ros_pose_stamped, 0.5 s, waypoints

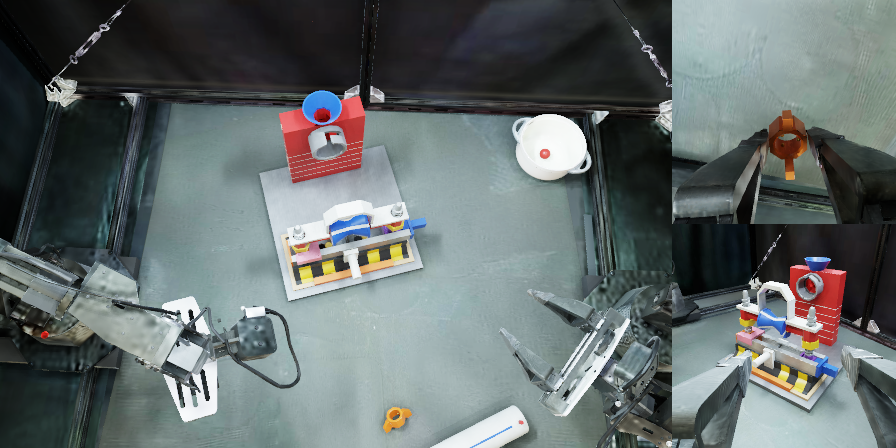R -21 -210 220, 60 80 4, 80 -61 4, 59. L -97 224 126, 0 1 -100, -95 -32 0, 25. Camera -180 24 943, 36 2 -93, 5 -100 0
right_pose: {position: {x: -0.0210, y: -0.2099, z: 0.2196}, orientation: {x: -0.614, y: -0.320, z: -0.653, w: 0.309}}
right_gripper: {position: 0.0587}
left_pose: {position: {x: -0.0968, y: 0.2239, z: 0.1258}, orientation: {x: -0.811, y: 0.584, z: 0.001, w: 0.003}}
left_gripper: {position: 0.0246}

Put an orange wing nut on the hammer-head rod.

right_pose: {position: {x: -0.0211, y: -0.2099, z: 0.2197}, orientation: {x: -0.614, y: -0.319, z: -0.653, w: 0.309}}
right_gripper: {position: 0.0600}
left_pose: {position: {x: -0.0868, y: 0.2139, z: 0.1300}, orientation: {x: -0.858, y: 0.514, z: 0.000, w: 0.003}}
left_gripper: {position: 0.0000}
